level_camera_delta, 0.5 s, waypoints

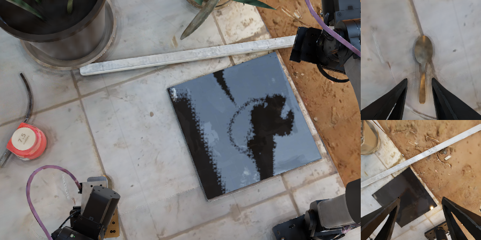R 289 882 362, 6 96 27, 96 1 -27, 78. L -186 1075 50, -3 94 33, 100 1 7, 44. Camera 1103, 0 97 24, 100 0 0

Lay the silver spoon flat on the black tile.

R500500500500500500499 L501520502500501499501
